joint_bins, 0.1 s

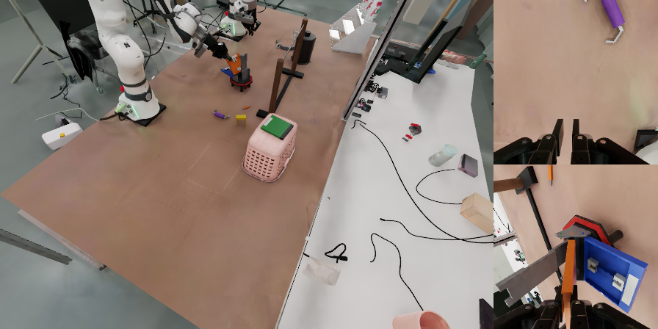R joints 67 4 7 -145 -98 139 -106, 249 -55 161, 75 26 -61, -66 20 -72, 12. L joints -34 -16 -21 -153 6 126 33, 233 276 172, 0 27 -96, -100 0 0, 14. Camera 861 -1149 871, -22 54 -81, 89 44 6

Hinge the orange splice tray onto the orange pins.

127 129 127 128 126 128 129 1 128 128 128 128 128 128 128 40
